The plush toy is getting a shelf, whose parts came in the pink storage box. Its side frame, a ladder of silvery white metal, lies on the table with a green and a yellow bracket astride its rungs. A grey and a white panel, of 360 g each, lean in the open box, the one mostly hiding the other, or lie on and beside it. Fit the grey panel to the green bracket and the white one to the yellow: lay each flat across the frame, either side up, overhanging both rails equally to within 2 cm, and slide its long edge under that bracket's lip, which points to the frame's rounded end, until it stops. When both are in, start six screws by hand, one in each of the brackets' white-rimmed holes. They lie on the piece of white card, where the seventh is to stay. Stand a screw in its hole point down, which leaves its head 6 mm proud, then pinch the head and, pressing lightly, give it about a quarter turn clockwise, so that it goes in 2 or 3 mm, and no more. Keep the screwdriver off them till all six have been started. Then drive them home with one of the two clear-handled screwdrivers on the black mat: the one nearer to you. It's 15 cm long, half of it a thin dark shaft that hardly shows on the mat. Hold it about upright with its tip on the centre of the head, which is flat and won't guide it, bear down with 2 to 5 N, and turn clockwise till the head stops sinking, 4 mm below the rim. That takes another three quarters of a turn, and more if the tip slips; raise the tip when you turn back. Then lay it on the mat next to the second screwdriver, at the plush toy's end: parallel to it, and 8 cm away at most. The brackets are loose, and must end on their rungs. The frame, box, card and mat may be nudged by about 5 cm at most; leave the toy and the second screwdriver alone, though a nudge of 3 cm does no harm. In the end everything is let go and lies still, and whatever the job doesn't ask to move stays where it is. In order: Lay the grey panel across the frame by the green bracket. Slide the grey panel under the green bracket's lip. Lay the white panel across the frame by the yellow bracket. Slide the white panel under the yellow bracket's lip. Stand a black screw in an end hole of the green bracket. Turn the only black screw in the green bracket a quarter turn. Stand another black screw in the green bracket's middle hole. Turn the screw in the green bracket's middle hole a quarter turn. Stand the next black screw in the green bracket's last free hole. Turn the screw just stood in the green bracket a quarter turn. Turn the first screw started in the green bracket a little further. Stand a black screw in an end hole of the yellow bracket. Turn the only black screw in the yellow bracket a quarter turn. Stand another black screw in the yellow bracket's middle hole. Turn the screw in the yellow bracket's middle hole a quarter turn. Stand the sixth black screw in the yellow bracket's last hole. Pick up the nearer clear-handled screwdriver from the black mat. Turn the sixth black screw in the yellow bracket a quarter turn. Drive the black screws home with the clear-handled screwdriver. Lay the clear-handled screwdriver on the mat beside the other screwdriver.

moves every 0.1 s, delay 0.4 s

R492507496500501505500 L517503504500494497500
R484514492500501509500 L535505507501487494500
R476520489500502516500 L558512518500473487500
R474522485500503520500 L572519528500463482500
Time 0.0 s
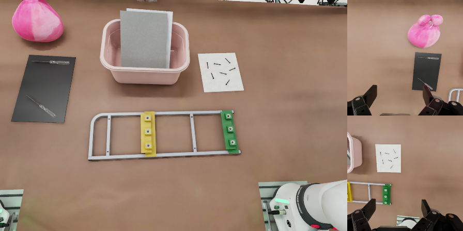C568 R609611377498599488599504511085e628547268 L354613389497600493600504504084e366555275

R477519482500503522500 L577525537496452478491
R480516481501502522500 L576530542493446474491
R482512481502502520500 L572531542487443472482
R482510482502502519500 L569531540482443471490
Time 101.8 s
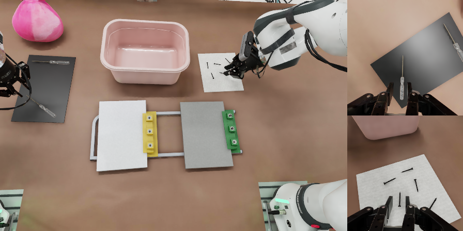C568 R579711387449585513526500597025e616566303 L391690341500600500557500582027e368547253

R501496497
R501497496
R501498496
R501499495
R501500495
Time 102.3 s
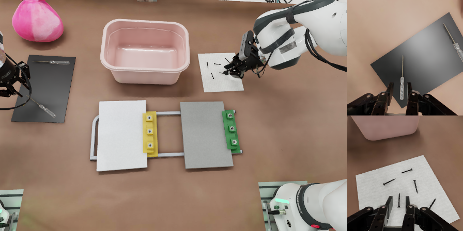C568 R579710388449585514526500597025e616565303 L391690341500600500557500582027e368547253

R501500496
R500500498
hold
hold
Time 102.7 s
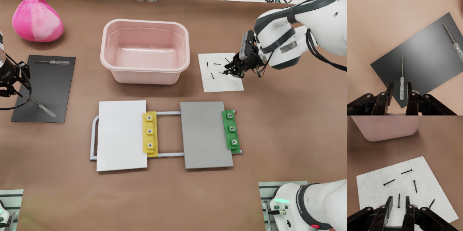C568 R579710387449585514526500597025e616565303 L391690341500600500557500582027e368547253

hold
R500505501
R500509501
R500511501
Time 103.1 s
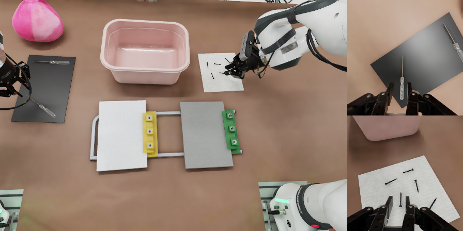C568 R579710386449585514526500597025e616565302 L391690341500600500557500582027e368547253

R500514501
R500515502
R500516503
R499516504
R499515505
R499514506
R499512507
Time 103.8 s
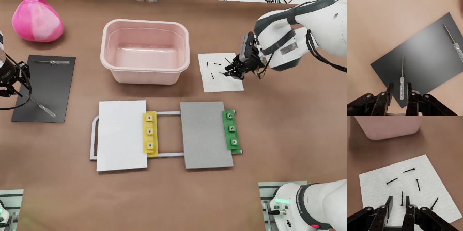C568 R580711385449585513526501597025e616565302 L391690341500600500557500582027e368547253

R498511508
R498510508
R498510508
R498510508
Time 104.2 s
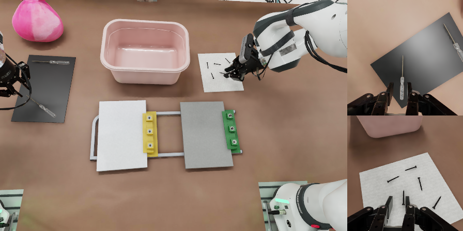C568 R580712385449585512525501597025e615565303 L391690341500600500557500582027e368547253

R498508508
R498505507
R498501504
R499499502
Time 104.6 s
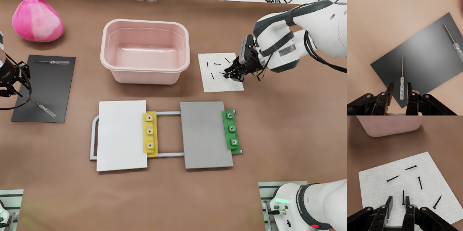C568 R580714385449585513526500597025e615566304 L391690341500600500557500582027e368547253

hold
R501499499
R501499498
R501499498
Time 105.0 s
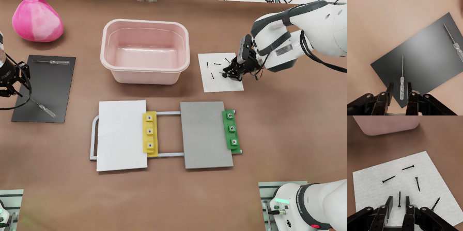C568 R579715387449585514526500597025e615568305 L391690341500600500557500582027e368547253

R501499498
R501499498
R501499498
R500499498
R500499498
R500499498500499500475
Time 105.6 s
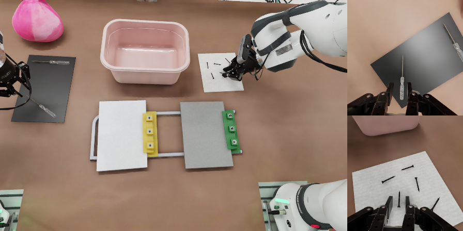C568 R579715387449585514526500597025e615568306 L391690341500600500557500582027e368547253

R500500498500499500475
R501500498500499500475
R501500498500500500490
R501500498499500500495
R501500498499500500495
R501488496499500500495
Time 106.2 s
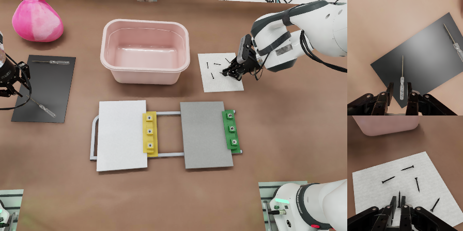C568 R579715387449585514525500597008e615568306 L391690341500600500557500582027e368547253

R501477493
R501460478490507501495
R501445463481514502495
R501442449470522503495
R501453455474519502495
R501459447468523501495
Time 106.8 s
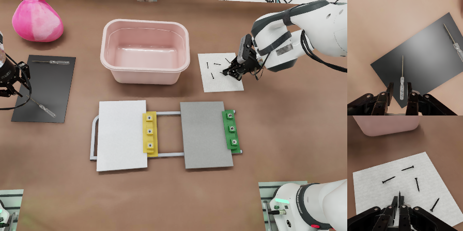C568 R579714387449585513526500597005e615567304 L391690341500600500557500582027e368547253

R502469443462528498495
R502479453467523497495
R503479450462527495495
R502481446456531492495
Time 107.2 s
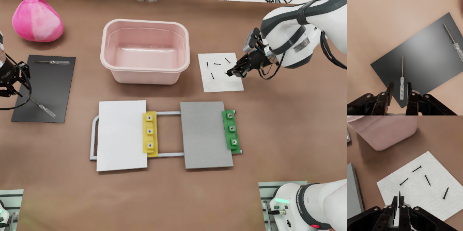C568 R579701377447585502543524587006e618559294 L391690341500600500557500582027e368547253

R503484455463526491495
R504483450459529488495
R504484442452533483495
R505484431444537478495
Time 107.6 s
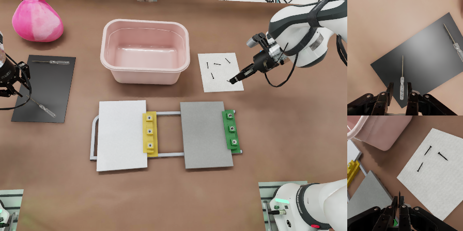C568 R579695362446583485563552558006e620554288 L391690341500600500557500582027e368547253

R506487428444535475495
R506490428446532473495
R507496430452527472495
R507501432457522473495
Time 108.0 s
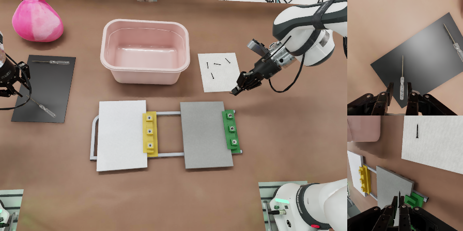C568 R579692346445576464579560507006e621554287 L391690341500600500557500582027e368547253

R507509436467515477495
R508514440476509482495
R508520454485504488495
R507524467492502491495
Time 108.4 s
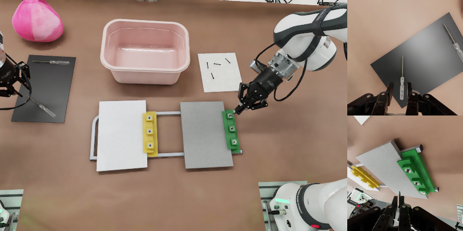C568 R579689323446561442582525449006e621554287 L391690341500600500557500582027e368547253

R505523483496501493495
R503520494498501495495
R500514500499501496495
R499511502499501497495
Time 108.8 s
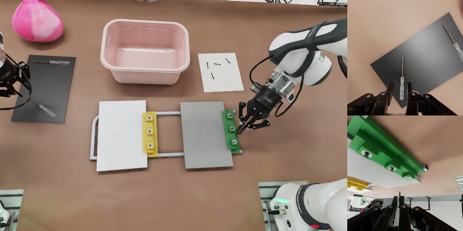C568 R579692308448555435580506440006e620554287 L391690341500600500557500582027e368547253

R498507503
R497505503
R497504504
R497504504
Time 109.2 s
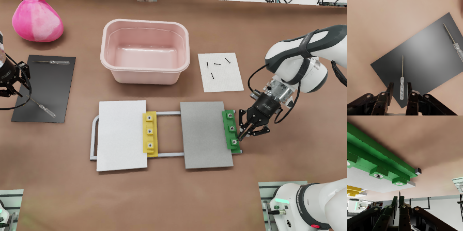C568 R581697305449555434580502440006e619555289 L391690341500600500557500582027e368547253

R497504504
R498504503
R499503503
R500502503
R501501503
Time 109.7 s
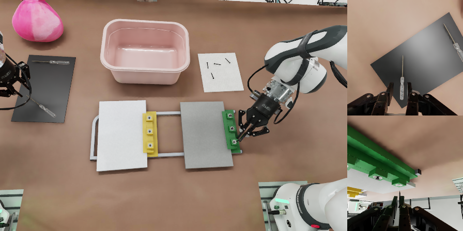C568 R581697304449556434580502440006e619555289 L391690341500600500557500582027e368547253

R501500502
hold
hold
R500498499
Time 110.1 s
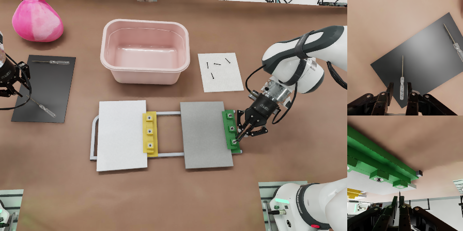C568 R580699305450556434580501440006e618556290 L391690341500600500557500582027e368547253

R500498499
R500498499
R500498499
R500498499
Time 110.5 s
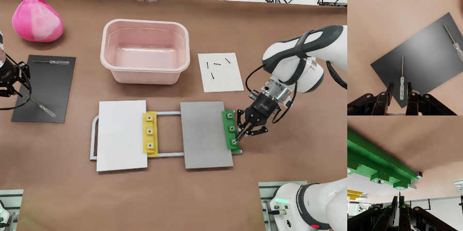C568 R581699305450556434580500439006e617556291 L391690341500600500557500582027e368547253

R500498499
R500498499
R500501499
R500504499
R500507499
R500509499
R500512500
R500514500
R500514501
R499514502
R499513502
R499512502
R499510502503499501530
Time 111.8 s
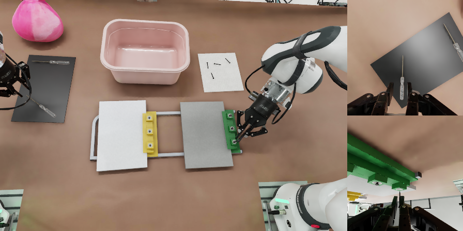C568 R581700305450556434579499439006e617557291 L391690341500600500557500582027e368547253

R500508502503499502530
R500505502503499502530
R500503502503498502520
R500498502503499502507
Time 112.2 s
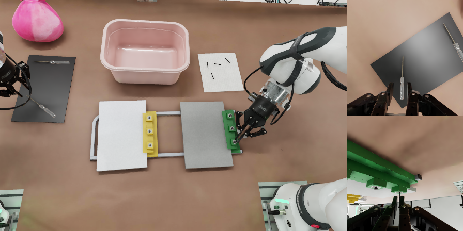C568 R581702305450555434579498439006e616558293 L391690341500600500557500582027e368547253

R500493502503499502500
R499493500509497499500
R499493499516495496500
R500493497527491491500
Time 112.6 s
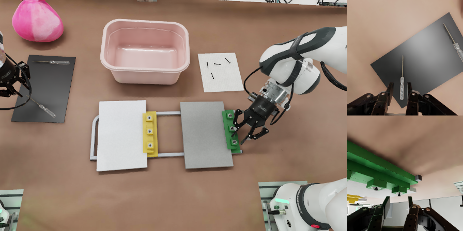C568 R581702305450556434579498439036e616558293 L391690341500600500557500582027e368547253

R501491491536487486500
R502489487541484481500
R503486485544482479500
R504487486542482480500
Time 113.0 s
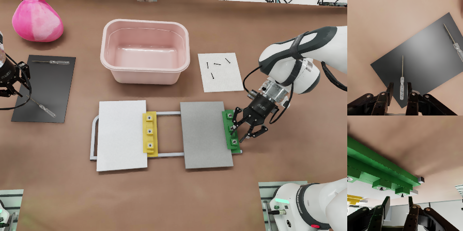C568 R580702307452561437580501440036e616556289 L391690341500600500557500582027e368547253

R506490488539483481500
R509495492532485484500
R510499497527487486500
R510500500519490490500
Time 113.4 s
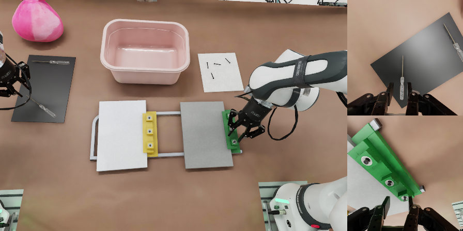C568 R578702307479591464590504457036e621548268 L391690341500600500557500582027e368547253

R510500503514492492500
R509503505509495495486
R509506506507496498486
R508507505505497499487
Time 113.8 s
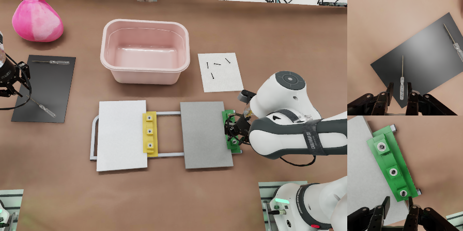C568 R578702304496599487595499468036e625545254 L391690341500600500557500582027e368547253

R508509503504497499500
R506509502503497499500
R504508502502498499500
R504507501502498499500
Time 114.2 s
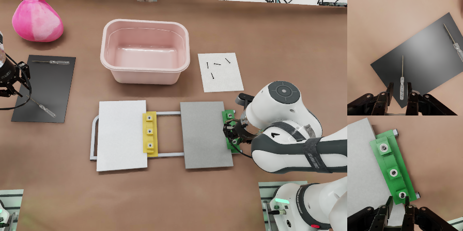C568 R579702304501600494596497471023e624545252 L391690341500600500557500582027e368547253

R504506502502498499500
R503505502502497499500
R503504502503497499500
R503504502503497499500
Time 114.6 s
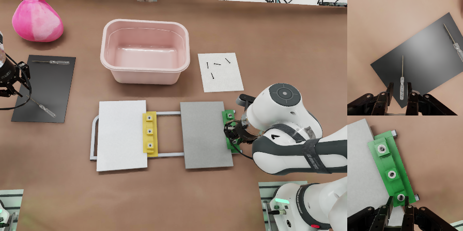C568 R580704304501600495596498471023e623545254 L391690341500600500557500582027e368547253

R503503501
R503503500
R502501500
hold
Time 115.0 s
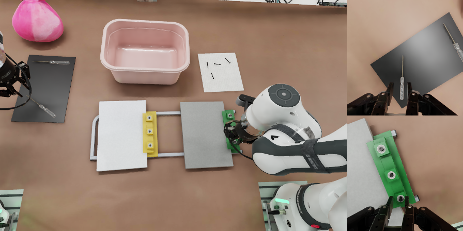C568 R580705305502600497596497472023e623545254 L391690341500600500557500582027e368547253

hold
hold
hold
R500499500500500500478
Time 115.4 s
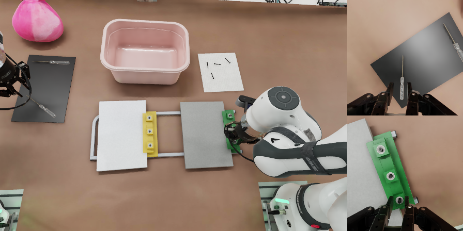C568 R580705305502600498596497474023e622545255 L391690341500600500557500582027e368547253

R500500500500500500478
R500501500500500500478
R500502500500500500492
R500503500500514500495
R500505500500528500495
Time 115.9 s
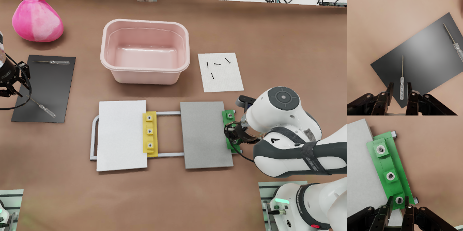C568 R580705305502600498596497474015e622545255 L391690341500600500557500582027e368547253

R500505500500547499495
R500505500501561499495
R501505500501570499495
R501505501500575500495
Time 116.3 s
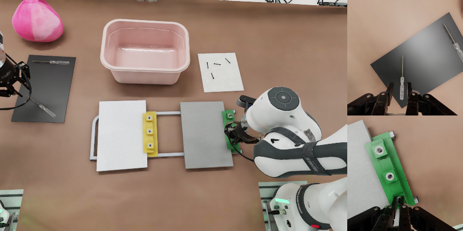C568 R580705305502600498594497467006e622545255 L391690341500600500557500582027e368547253

R501505501500577500495
R501505501500577500495
R500500500500500500495
R500500500500500500495
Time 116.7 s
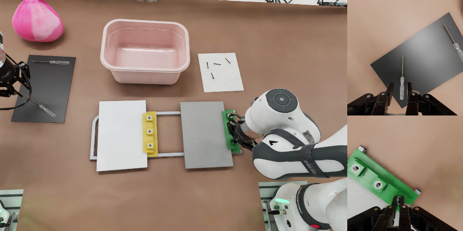C568 R580706305503600499558498419006e621545254 L391690341500600500557500582027e368547253

R500500500500496500495
R500500500500497500495
R500500500500497500495
R500500500500497500517
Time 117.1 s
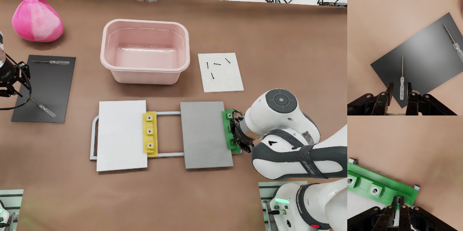C568 R580706305504600500544498410006e620546254 L391690341500600500557500582027e368547253

R500500500500497500517
R500498500500498500517
R501497500499498500507
R502496501499489501500
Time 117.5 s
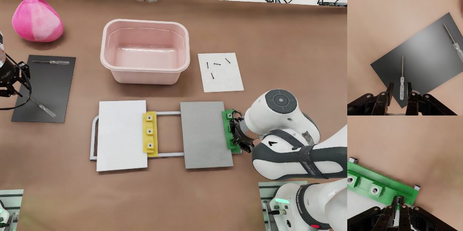C568 R580706305504600500545498411006e620546254 L391690341500600500557500582027e368547253

R502494501499481502500
R502494501498473503500
R502494501498469504500
R501495499499474504500
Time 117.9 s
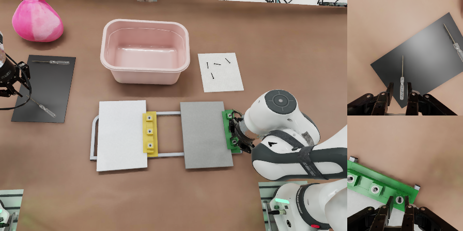C568 R580706305504600500547499412022e620546254 L391690341500600500557500582027e368547253

R499496498499480503500
R499498497500488502500
R499498497500493502500
R499499498500496502500
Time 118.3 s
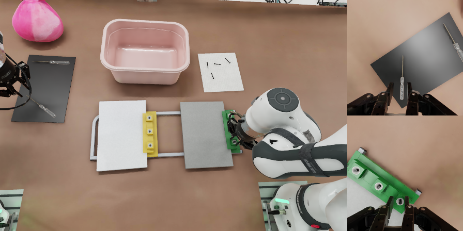C568 R580706305502600499567498426022e621545254 L391690341500600500557500582027e368547253

R499499498499497502500
R499499499
hold
hold
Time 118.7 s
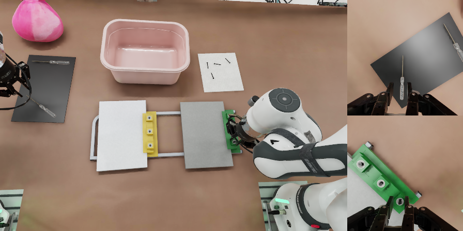C568 R580706305502600500575499434022e621545254 L391690341500600500557500582027e368547253

R499499499
R499499498
R499499498
hold
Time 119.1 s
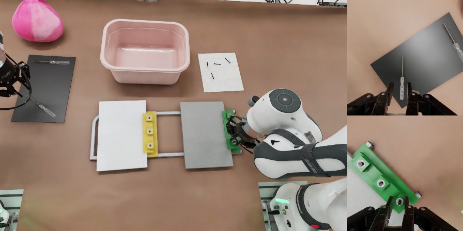C568 R580706305501600500576499435022e621545254 L391690341500600500557500582027e368547253

hold
hold
hold
hold
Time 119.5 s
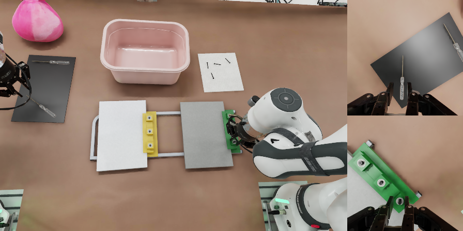C568 R580706305500600499577499436022e622545254 L391690341500600500557500582027e368547253

hold
hold
R500498501
R500498501501500500478
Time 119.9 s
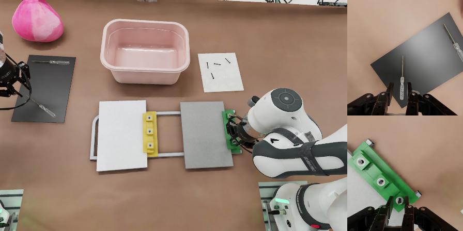C568 R580706305500600499577499436022e622545254 L391690341500600500557500582027e368547253

R500498501501500500478
R501499500501500500478
R501500500501500500493
R501501499501508500495
R501502499501515500495
R501502499501528499495
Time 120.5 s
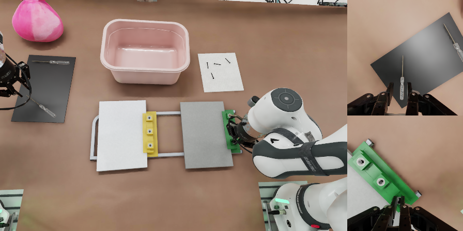C568 R580706305500600499577499436007e622545254 L391690341500600500557500582027e368547253

R502502499501537499495
R502502499500544499495
R502502499500548499495
R502502499500549499495
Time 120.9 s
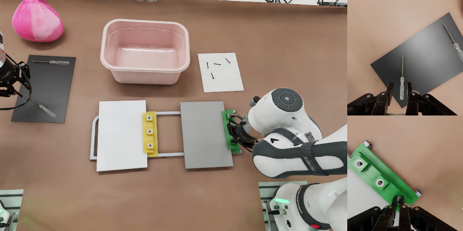C568 R580706305499600499569500428006e621545254 L391690341500600500557500582027e368547253

R502502499500549499495
R502502499500543499495
R502503499500538499495
R503502499500527499495
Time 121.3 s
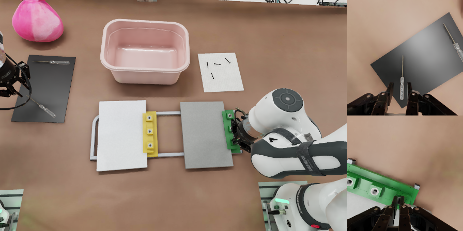C568 R580706305499600499536499407006e621545254 L391690341500600500557500582027e368547253

R503502499500518499495
R502501499500510499495
R502500500500506499495
R502499500500504499520
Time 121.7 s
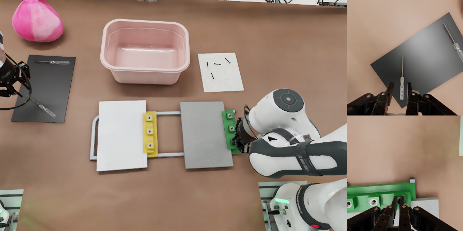C568 R580706305499600500495499400006e620546253 L391690341500600500557500582027e368547253

R502499500500504499520
R502497500500503499520
R502496500500503498510
R501493499500503498500
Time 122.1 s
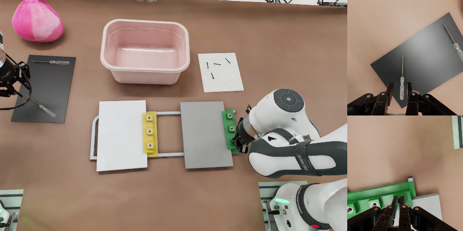C568 R580706305499600500486499401006e620546252 L391690341500600500557500582027e368547253

R501490499500503498500
R501490500500503499500
R500492500
R500495499
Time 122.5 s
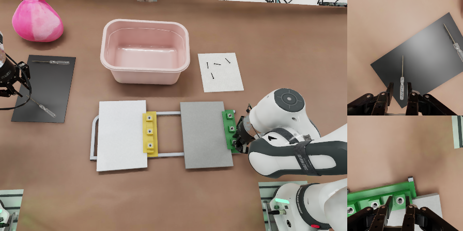C568 R580706305499600500485499401025e620546252 L391690341500600500557500582027e368547253

R500497498
R500498497
R500499497
R500498498
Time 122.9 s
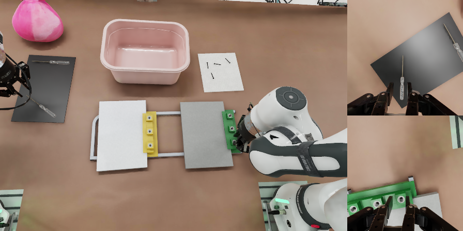C568 R580704306499600500484500401025e621545249 L391690341500600500557500582027e368547253

R499498499
hold
hold
hold
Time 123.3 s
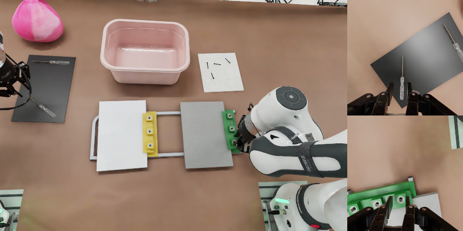C568 R580704305499600499484499401025e621545248 L391690341500600500557500582027e368547253

hold
hold
hold
R500498512500491500500
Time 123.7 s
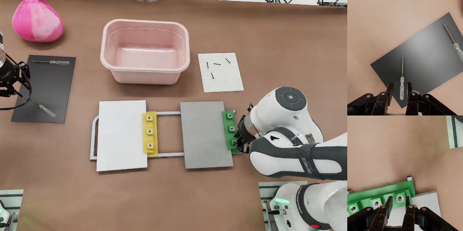C568 R580703305500600500483500402025e621545247 L391690341500600500557500582027e368547253

R499494524500483500500
R497493538500468500500
R496493549500457500500
R495497550499454500500
R495503547498455500500
R494510542497460499500
